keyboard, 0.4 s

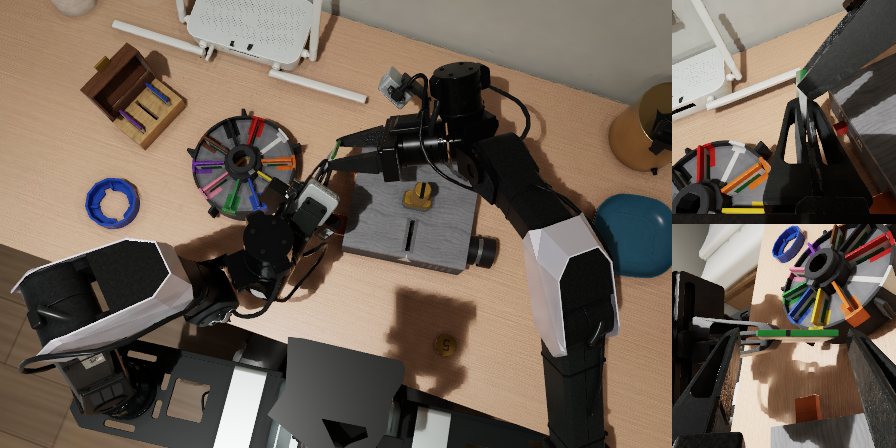R 8 781 278, -97 25 -2, 16 68 72, 64. L -16 781 255, 41 25 87, 83 30 -48, 3. Camera 929, 0 98 22, 100 0 0

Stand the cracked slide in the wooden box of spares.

R> d16 r8 s2 L> a2 w1 x3
